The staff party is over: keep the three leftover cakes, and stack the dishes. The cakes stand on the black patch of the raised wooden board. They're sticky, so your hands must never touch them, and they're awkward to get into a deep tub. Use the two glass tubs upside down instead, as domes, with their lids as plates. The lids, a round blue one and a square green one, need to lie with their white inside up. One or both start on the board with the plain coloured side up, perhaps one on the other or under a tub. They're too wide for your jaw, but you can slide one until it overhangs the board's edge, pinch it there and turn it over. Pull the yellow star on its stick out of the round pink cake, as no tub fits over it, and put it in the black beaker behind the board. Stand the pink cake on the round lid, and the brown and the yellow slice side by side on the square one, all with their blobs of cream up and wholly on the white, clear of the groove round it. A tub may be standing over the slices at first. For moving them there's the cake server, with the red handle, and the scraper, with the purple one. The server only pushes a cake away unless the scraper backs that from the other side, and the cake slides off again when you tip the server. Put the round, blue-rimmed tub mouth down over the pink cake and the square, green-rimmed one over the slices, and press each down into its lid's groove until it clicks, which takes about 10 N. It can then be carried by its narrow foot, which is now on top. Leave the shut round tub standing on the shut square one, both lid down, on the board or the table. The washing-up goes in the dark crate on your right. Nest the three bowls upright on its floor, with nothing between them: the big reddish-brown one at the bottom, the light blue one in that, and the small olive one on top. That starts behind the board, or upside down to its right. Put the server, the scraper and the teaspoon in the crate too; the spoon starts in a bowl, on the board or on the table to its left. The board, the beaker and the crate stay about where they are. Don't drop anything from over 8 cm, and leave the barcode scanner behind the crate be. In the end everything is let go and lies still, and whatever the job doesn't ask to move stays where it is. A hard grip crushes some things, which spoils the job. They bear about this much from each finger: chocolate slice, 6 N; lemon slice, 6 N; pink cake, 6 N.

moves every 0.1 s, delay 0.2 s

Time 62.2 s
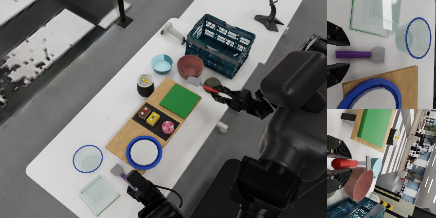C560 R559808455422524558549464580017e656731449 L468820346457576548567492574034e530728251

R502490504520490489490
R503492506525489486490
R503493505528488485490
R503493504530487484490e506489504
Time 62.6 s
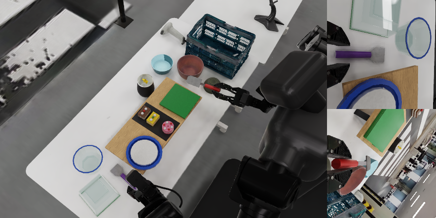C560 R561805458419522554528434570017e658725453 L468820346457576548567492574034e530728251

R503495504531488484490e505493502
R503495505532490484490
R501496502531490484490
R501497500531490485490
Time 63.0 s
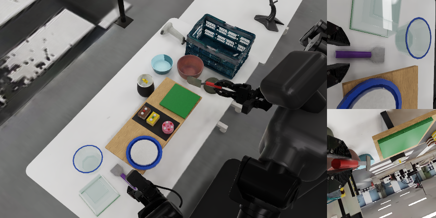C560 R562803460415519548498406533017e659722455 L468820346457576548567492574034e530728251

R500498500531491486490
R500500498532491485490
R499501497532491486490
R499503497531492486490e487516495
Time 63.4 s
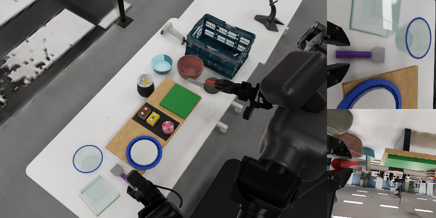C560 R562801461412517545473405485017e656724455 L468820346457576548567492574034e530728251

R498505497531493485490e481518495
R499507497532494485490
R497507496527495488490
R495507495521496491490
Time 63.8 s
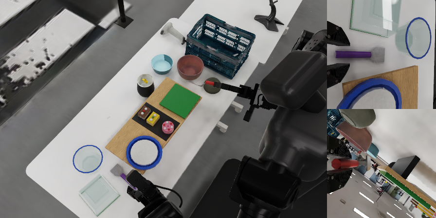C560 R562803461413517545457430443017e649731453 L468820346457576548567492574034e530728251

R498509499520498491490
R497507499520498491490
R493509498525498489490
R490514498530499487490e504508490
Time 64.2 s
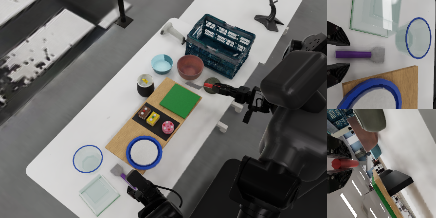C560 R560805459413516547451456425017e643736450 L468820346457576548567492574034e530728251

R490519500528500488490e504513486
R493523503523502490490
R495532500513501494490
R498539500504501498490
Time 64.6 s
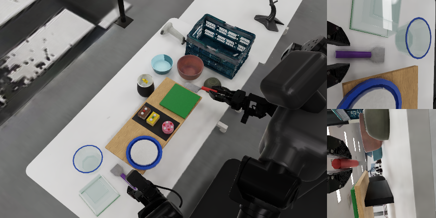C560 R556813458415513552448497415017e641742444 L468820346457576548567492574034e530728251

R502531500
R502519500
R501508502501501500516
R500503500500500500516e503504493
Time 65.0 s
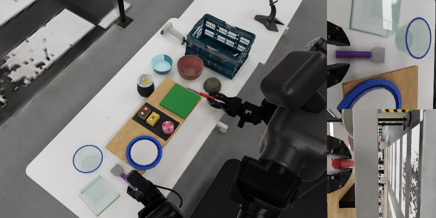C560 R556825458416513553447500415017e637750435 L468820346457576548567492574034e530728251

R501501500500500500513e504501497
R501501501500501500505
hold
hold
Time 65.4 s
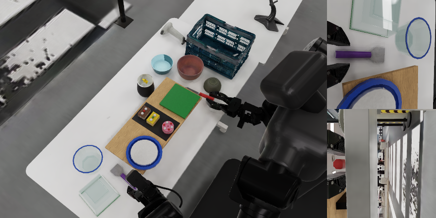C560 R556825458416513553446500416031e637751433 L468820346457576548567492574034e530728251

hold
R504490497
R508480494
R509476494
R508475491
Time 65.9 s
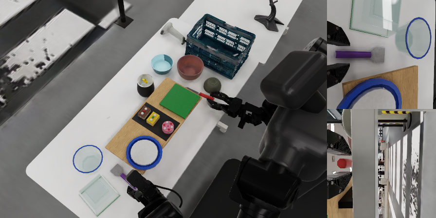C560 R558822457417513554446501416031e639748436 L468820346457576548567492574034e530728251

R504485494
R500496498
hold
hold
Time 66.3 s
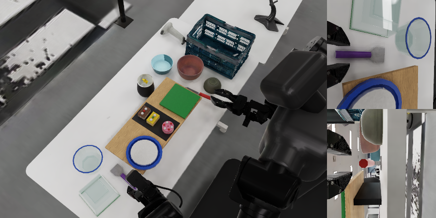C560 R560816455416513553446500416031e643743443 L468820346457576548567492574034e529729252

hold
R499491499487502508500 L496504503496501494500
R499482498473504516500 L492508506492502489500
R500480495468504519506 L483515513494501494500
R500481494469504519506e511499498 L482525516497500498500
R497480494468505519507e517494500 L492527513
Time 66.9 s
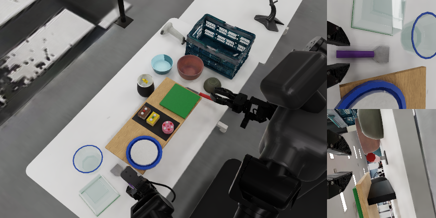C560 R560810456417513554445464424032e644743442 L464824348464583542568492573034e526732258

R498480497464508519505 L492519508
R494479496463509519505 L496510503500500500466
R491478495462509519500e535486498 L499503501500500500466
R488478496462510518505e536487495 L500500499500500500476
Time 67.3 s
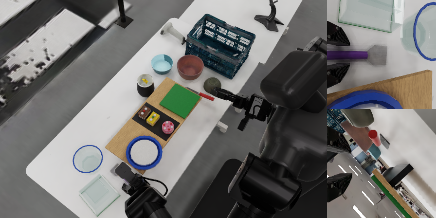C560 R558804454417516554454425452039e651740443 L462832353466584542568491573025e524737265

R488478502466511516500 L500500499500500500483
R486481501468511514505 L500500499500500500483
R485482500468510513500 L501500500500500500483
R483483499469511512506
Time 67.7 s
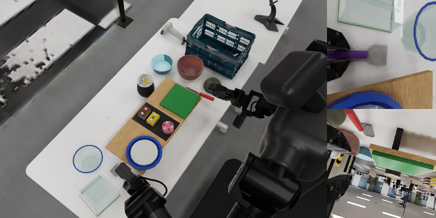C560 R553799452421527555471404505044e661736441 L461832352466584542568491573018e524738266

R483485501471512511505
R481488499472513510509 L500495500
R482490500473515508507 L499491499
R480493499475516506512 L497481498
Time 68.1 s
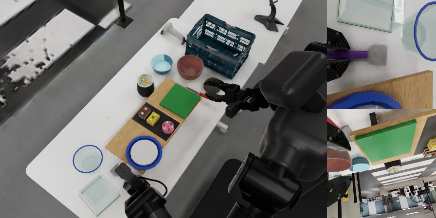C560 R547795451425540553490414550051e663737437 L462832352466584542568491573018e523737265

R479496499476516503509 L497474497
R477499498477517501514 L494468497
R475498500479518500510e456537458 L495467496
R475501499479518500514 L496480498
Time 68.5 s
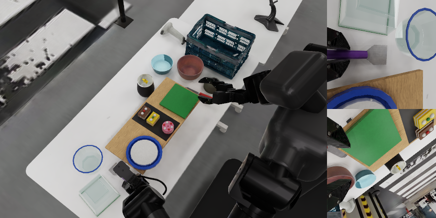C560 R539795449436556553508437577064e655748425 L461823351466585542567491573018e522733262

R476502500479519499510 L498494500
R477503499478519498515
R475503499479518502511
R486502501487511499507
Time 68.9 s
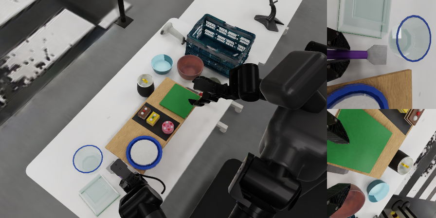C560 R529797447450573547530464588079e635759410 L459817350466584542567491573018e521731260

R490503501486511495511e468492540
R484504497479515494509e454489541
R480500502475520494512e443488531
R477496503471523495508e440486524
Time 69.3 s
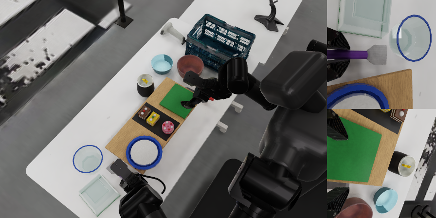C560 R524801444455579541540477589091e621759406 L460818350466584542568491573018e521731260

R479493502474521497507e450487519
R483493502478517498500e463488517
R490496503486511498500e478492512
R497500504495504499500
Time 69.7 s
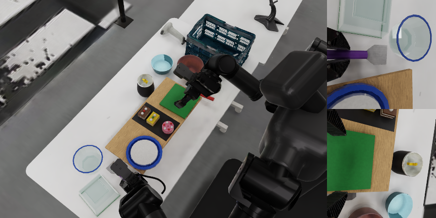C560 R518800444464589527556497583101e611757412 L460818350466584542568491573018e521731260

hold
hold
hold
hold
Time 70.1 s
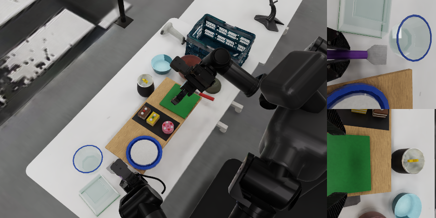C560 R517800445466591525559500581101e606755416 L460818350466584542568491573018e521731260

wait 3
R485505511500500500481
R471510522500500500481
R464509528502500500466
R464510526501500499474e479475539
R475512518501499499480e487479533
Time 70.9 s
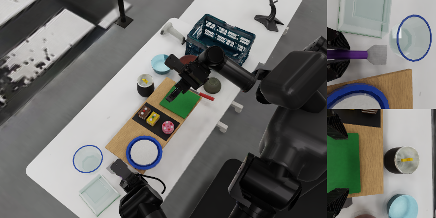C560 R507804452466591525560501580080e602751422 L460818350466584542568491573018e521731260

R488514514502499499491
R495516503
R498514502
R505509497e508499509
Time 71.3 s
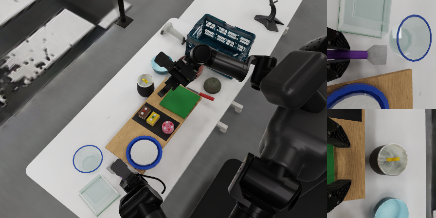C560 R500809457466591525559501581061e598746431 L460818350466584542568491573018e521731260

R511503493e514502508
R519501489
R523501483
R521503485
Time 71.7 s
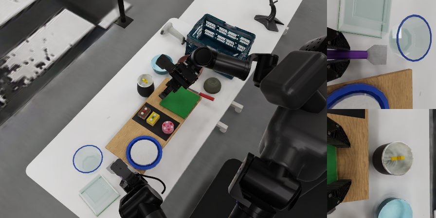C560 R503810455466591525559500580061e602747433 L460818350466584542568491573018e521731260

R515502489
R507500495e509500505
R503501498e505498507
R505485498499502504500
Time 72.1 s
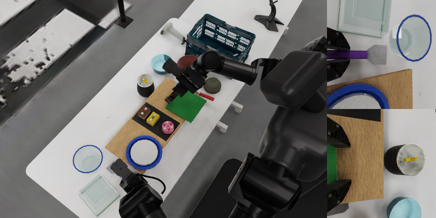C560 R509811450466591524559501580061e609750431 L460818350466584542568491573018e521731260

R507469494497505508500
R516476490494510516495
R524489483492513522495
R535499478490514522493e584511470
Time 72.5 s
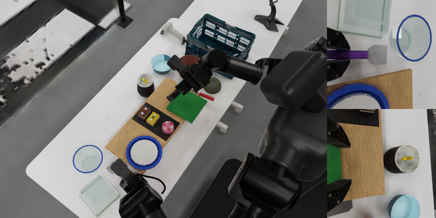C560 R511801448455586523564513575060e620752428 L460818350466584542568491573018e521731260

R533497476490513523495e581502464
R534497477490513523493
R535498475489514523495
R535498477489515523494
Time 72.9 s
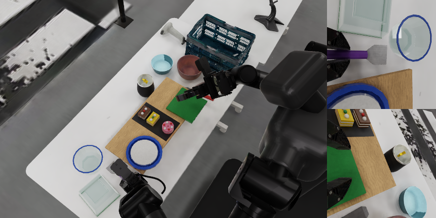C560 R523799440431569524567547558053e648754413 L460818350466584542568491573018e521731260

R534499476489514523495
R533501478490514521494e536477456
R531504478490514520500e526479464
R526507478490512520495
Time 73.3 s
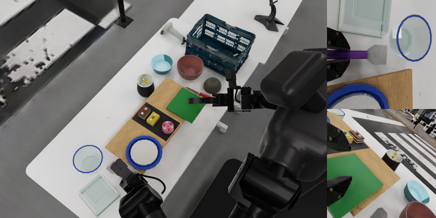C560 R535796433416544533554576536046e667748392 L460818350466584542568491573018e521731260

R523510481490511519500
R519519486489514522500e490501475
R516527488487516526500e477510480
R507532489489513522500
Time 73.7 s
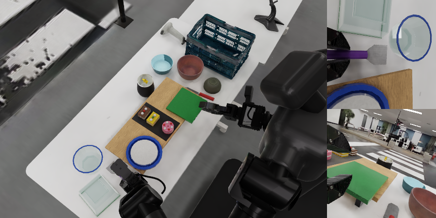C560 R544798427413520545529594516042e669744378 L460818350466584542568491573018e521731260

R501532495491511518500
R499522500495508512500e474516505
R499515501497505506500e485512513
R496505497499500503500
